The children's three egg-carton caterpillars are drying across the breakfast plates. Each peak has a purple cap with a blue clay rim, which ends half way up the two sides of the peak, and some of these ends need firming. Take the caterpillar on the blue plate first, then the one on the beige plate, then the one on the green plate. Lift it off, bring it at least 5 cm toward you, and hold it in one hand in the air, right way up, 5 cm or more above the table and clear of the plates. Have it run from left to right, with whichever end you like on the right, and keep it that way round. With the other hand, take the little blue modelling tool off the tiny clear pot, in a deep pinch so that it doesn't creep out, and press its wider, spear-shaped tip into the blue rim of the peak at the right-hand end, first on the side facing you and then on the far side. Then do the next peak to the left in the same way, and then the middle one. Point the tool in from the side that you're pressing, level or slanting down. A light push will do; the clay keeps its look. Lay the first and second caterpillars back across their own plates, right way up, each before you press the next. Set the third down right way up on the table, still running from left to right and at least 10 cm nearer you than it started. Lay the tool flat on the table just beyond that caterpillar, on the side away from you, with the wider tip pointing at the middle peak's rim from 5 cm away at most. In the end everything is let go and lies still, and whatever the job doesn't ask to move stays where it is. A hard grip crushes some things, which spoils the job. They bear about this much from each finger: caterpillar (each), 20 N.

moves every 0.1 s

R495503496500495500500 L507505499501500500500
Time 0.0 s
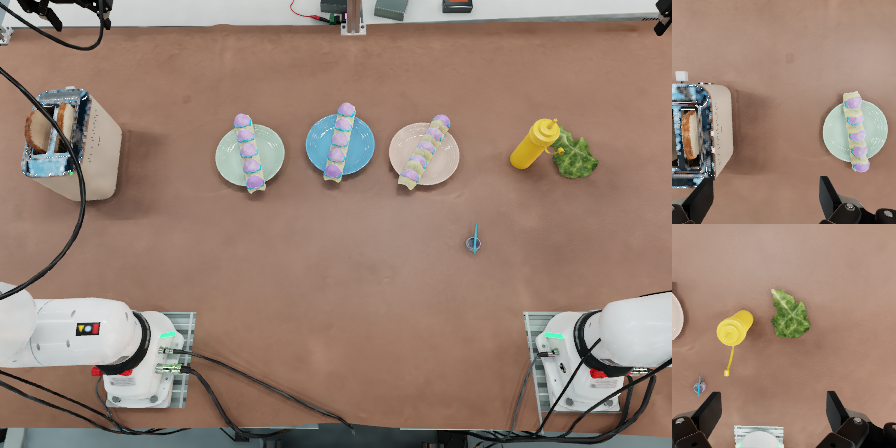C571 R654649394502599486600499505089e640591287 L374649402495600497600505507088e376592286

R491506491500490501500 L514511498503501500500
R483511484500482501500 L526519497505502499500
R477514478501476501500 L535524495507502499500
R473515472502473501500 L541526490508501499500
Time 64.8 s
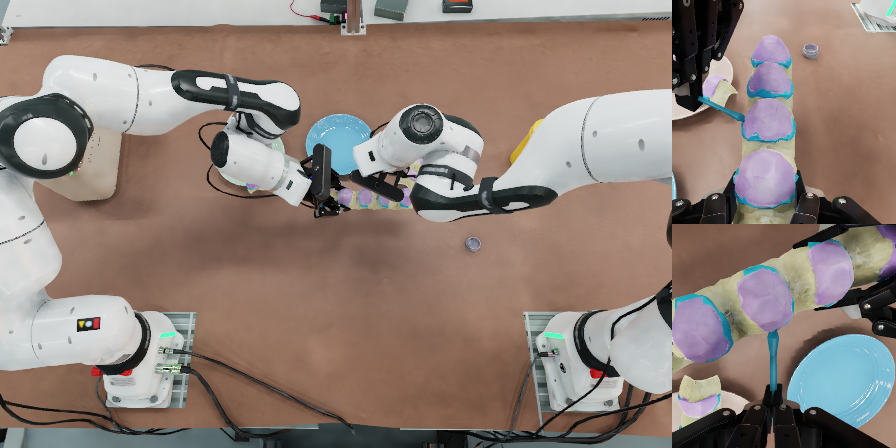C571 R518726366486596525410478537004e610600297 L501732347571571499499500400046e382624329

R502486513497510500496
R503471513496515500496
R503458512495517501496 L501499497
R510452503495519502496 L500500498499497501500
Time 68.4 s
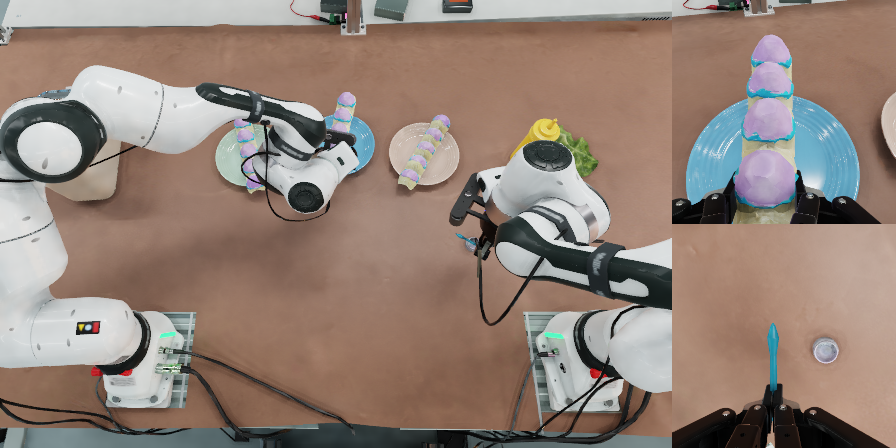C571 R577725313500599485553512584004e639589248 L493742389513571569598501480046e388625329

R493491510498510503496 L504524497
R493491510498511503496 L504522497
R493492510499510502496 L504520497
R493492511499510502496 L504519497
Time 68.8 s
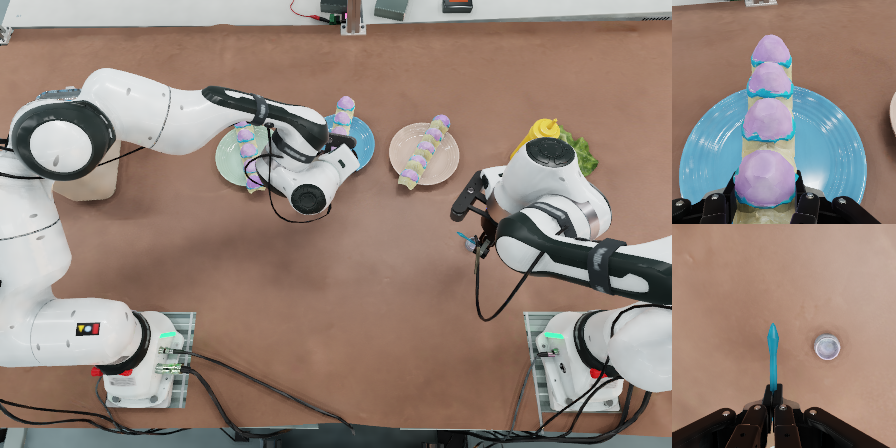C571 R577724313499599483559514579004e639589248 L493746389512571569598502481046e389628331

R493492510499509503496 L504518497
R493492510499509503496 L504518497
R493492511499508503496 L504517496
R493493511499506502496 L504515496
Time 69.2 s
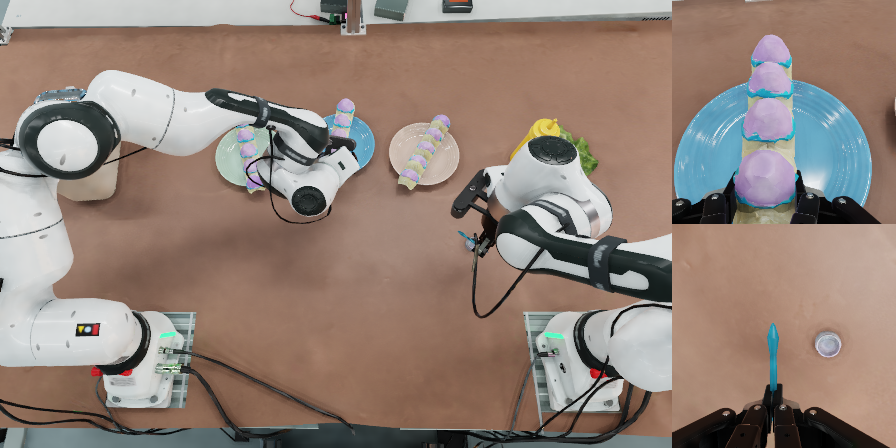C571 R577724312498598482564515575004e639589248 L492749389512571569598502481046e390630332

R493493511500505502496 L504512496
R493493510500504503496 L504510496
R492493510500503503496 L504508496
R493493510500503503496 L504508496
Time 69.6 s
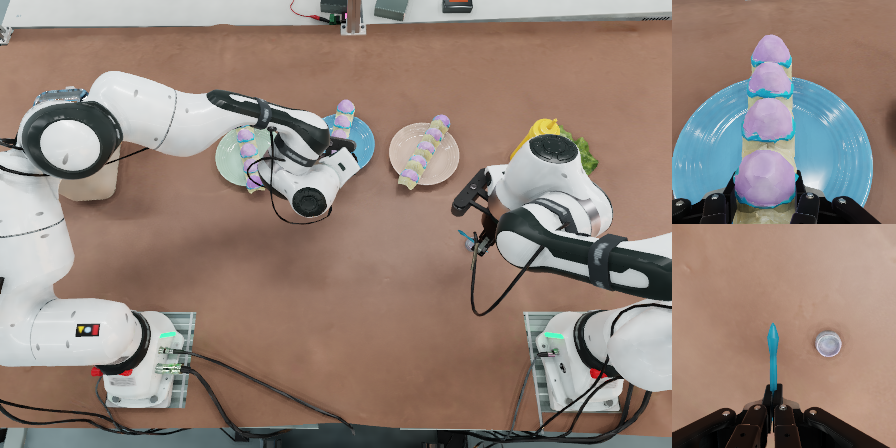C571 R577724313497598482566516574004e639589248 L493750389512571569598501481046e390631332

R494494510 L504507496
R496496507 L503506497
R498498503 L501503499
hold
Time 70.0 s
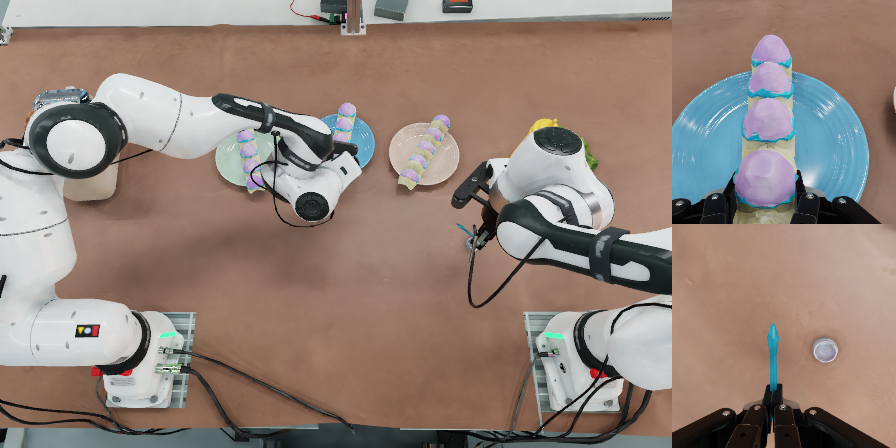C571 R576722315495598483567516572004e638589248 L494751388512571569598501481046e391632333

R499502499
R500502499
R500502499
hold
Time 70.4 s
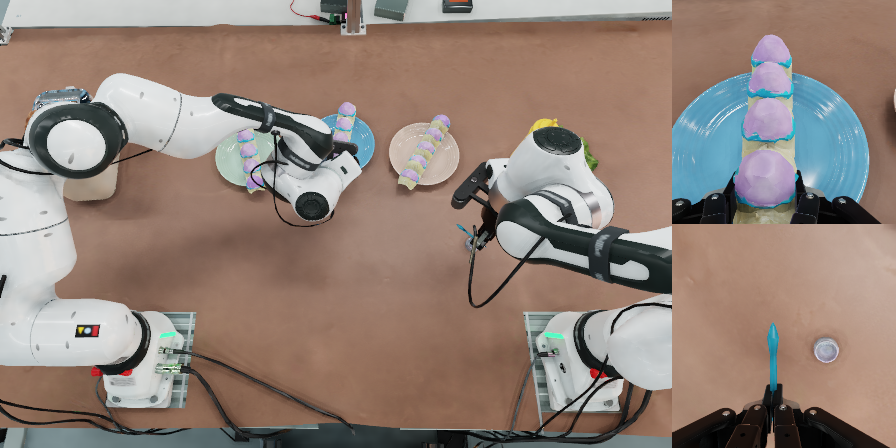C571 R576722315495598482567517573004e638589248 L494751388512571569598501481046e391632333

hold
hold
hold
R499500500500502500496 L499500500499500500540
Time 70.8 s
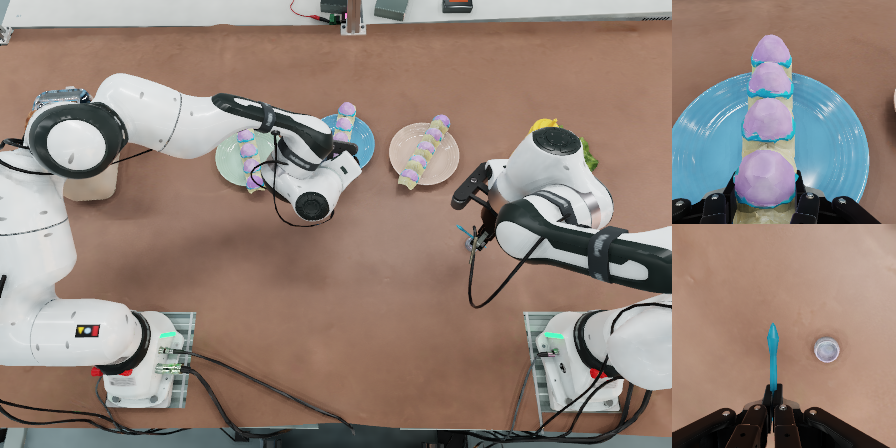C571 R576723315495598482566517573004e638589248 L494751388512571569598501481046e391632333

R499500500499505500496 L499500500499500500540
R500500501499507500496 L499500500499500500540
R500500501498509499496 L499500500499500500527
R501500500498510499496 L499487500499500500514
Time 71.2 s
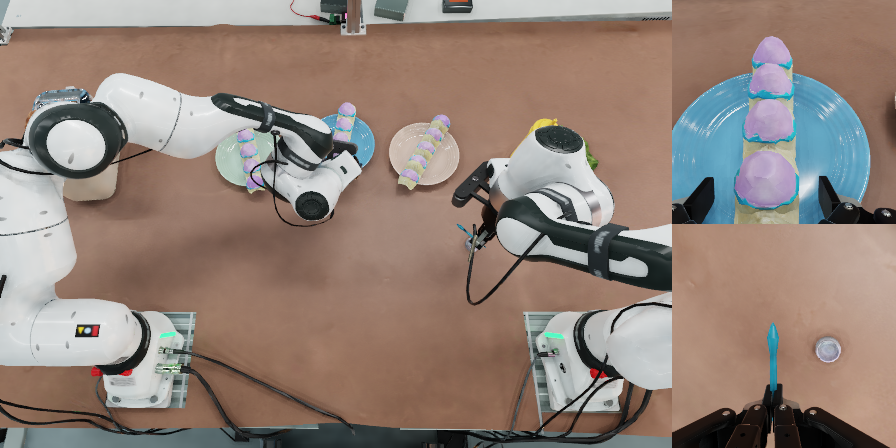C571 R575723315493598481569518570004e638589248 L494751388512571569598501482087e391632333

R500500500498511499496 L500474499
R500500499498510499496 L500460499
R500500499498510499496 L499449498
R501500499498509498496 L496444497
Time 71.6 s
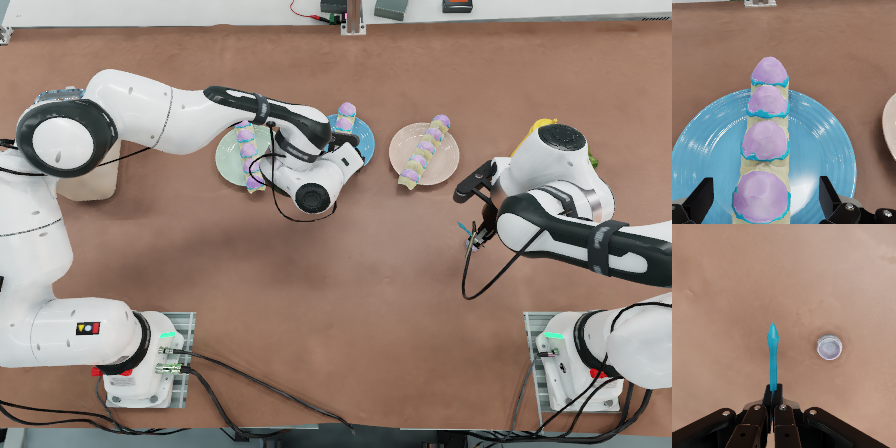C571 R575723315491598480575520564004e638589248 L496743390513571569598498483087e389630332

R501500499498509498496 L507448494500505503500
R501500499498509499496 L517456490500507503500
R500499499498508499496 L520467487499508504500
R501499499498508499496 L529480487499509504500
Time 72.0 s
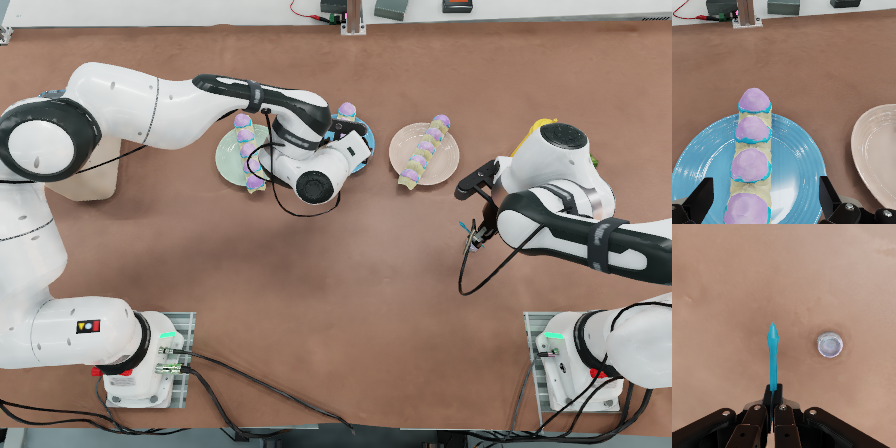C571 R575723315490597479578520559004e637589249 L500732389516571569598498478087e387625329

R501499498498508499496 L538489490498510503500
R501499498497508499496 L544495491498510503500
R501499498497508499496 L551500491497510503500e531513501
R501500499497508498496 L555505491497511503500e534520503
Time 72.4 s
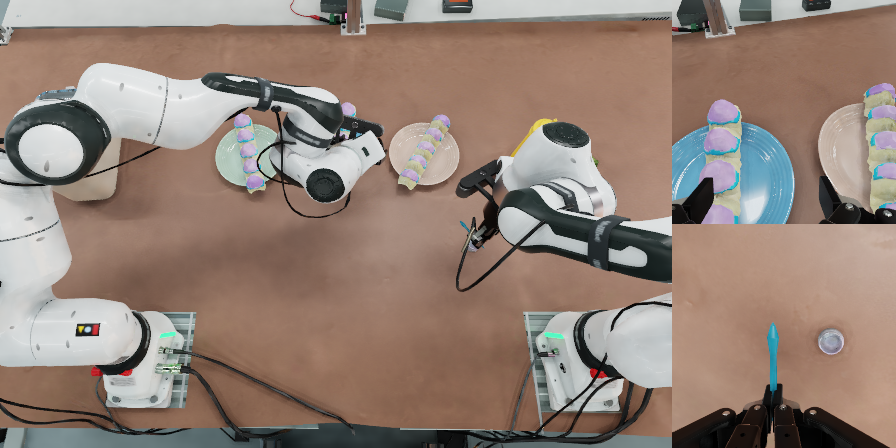C571 R575723315489597478581521554004e637589249 L511728387522571567595500469087e392626329

R501500499498508499496 L556507492496511502500
R501499499498509499496 L556508493496511502500
R501499499498509499496 L556509493495511502500
R501499499498509499496 L555509494495510502500
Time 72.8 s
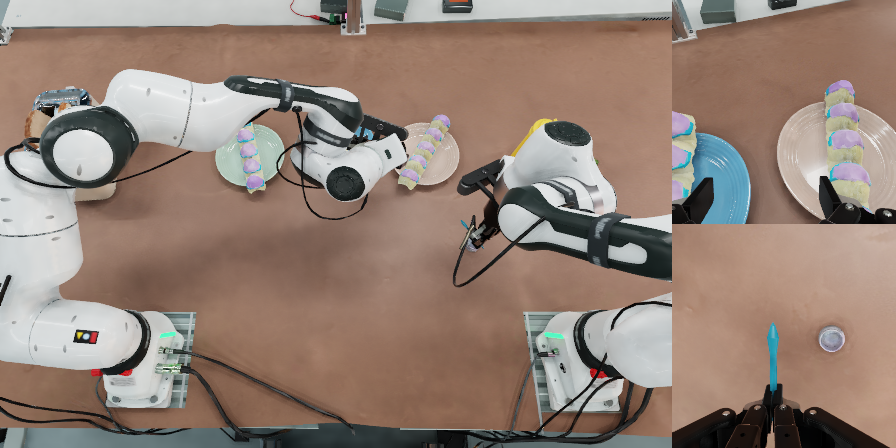C571 R575723315488597477585522549004e637589249 L526729385528571564591501459087e400632330

R502499499498508499496 L555512494495509502500
R502499499498508499496 L552513494496508502500
R502500499498507499496 L547513493496507501500
R502500498498507499496 L541512493496506501500
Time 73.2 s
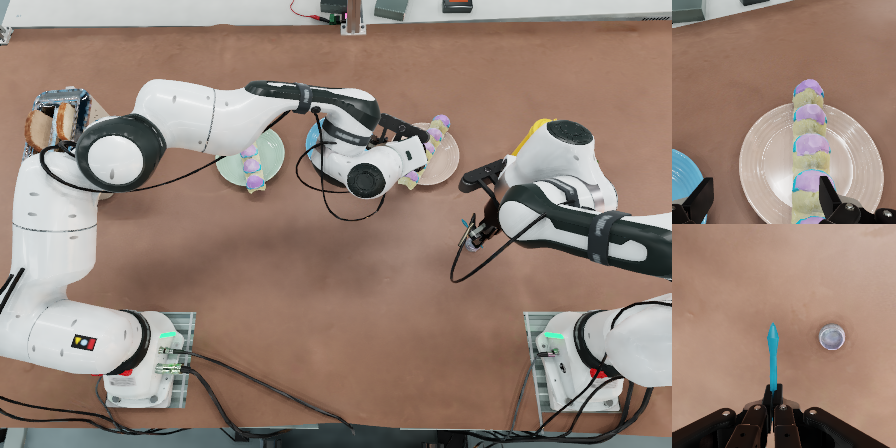C571 R575723315486596477587523544004e637589249 L538731385532573561589501454087e407640331

R502500498498505499496 L532509494497505501500
R503500498498505499496 L527508495497504501500
R503500498498505499496 L523507496497503501500
R503500499498506499496 L521506495498503501500
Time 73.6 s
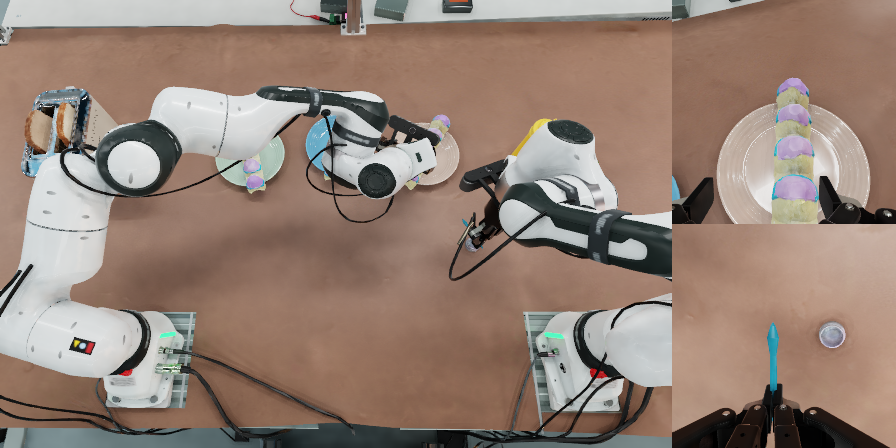C571 R575723315486596476588523541004e637589249 L544734384533573560588500452087e412645331

R502500499499505499496 L520506494498503501500
R502500499499504499496e498501496 L519506494498503501500
R501500499499503499496 L519505494498503501500
R502500499499503499496 L519505494498503501500
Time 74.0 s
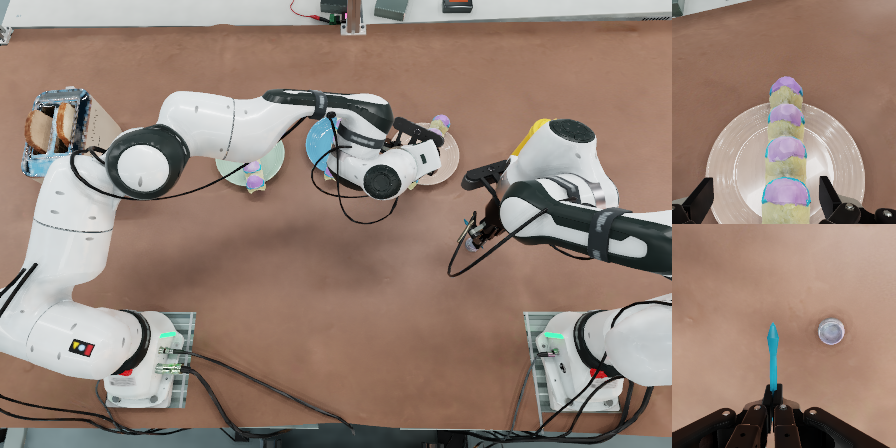C571 R575723315486596475590523537004e637589249 L546735384533573560587500451087e414647331

L517504494498503501500
L515503494498502501500
L512501494498502501500
L511500495498502501500
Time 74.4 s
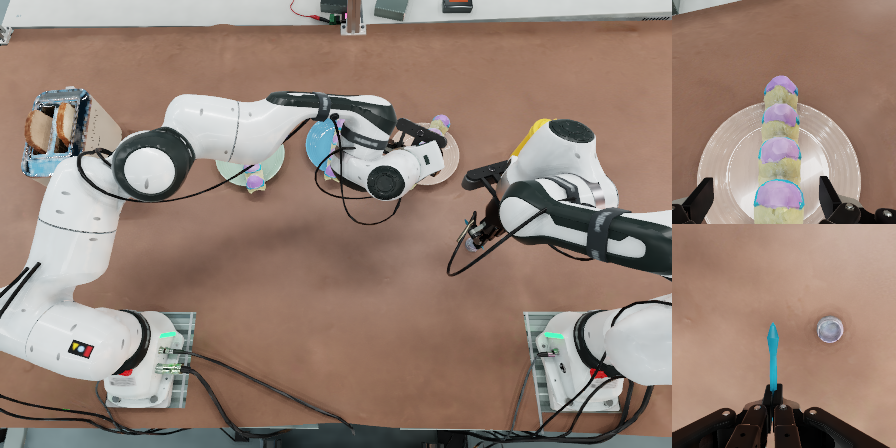C571 R575723315486596475591522536004e636589249 L548736384533573560587500451087e416649330

L509499495498502501500
L509499495498502501500
L508500495
L506500496
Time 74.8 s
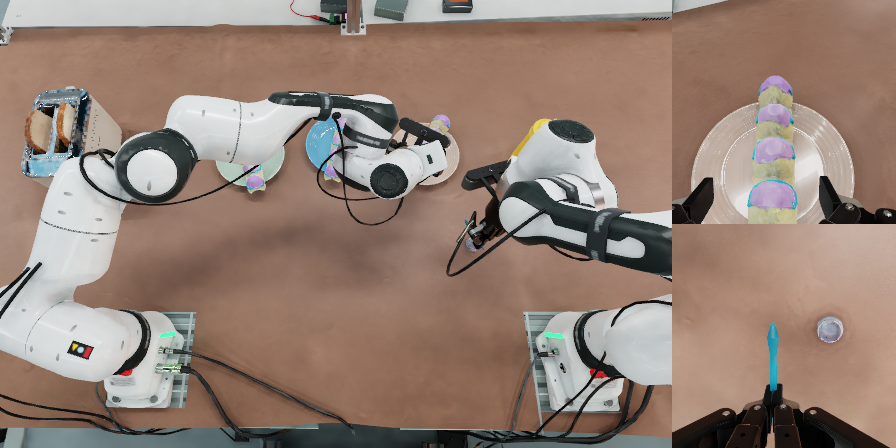C571 R575723315486596475591522536004e636589249 L550736383533574558587500450087e417649330

L503501498
hold
hold
hold
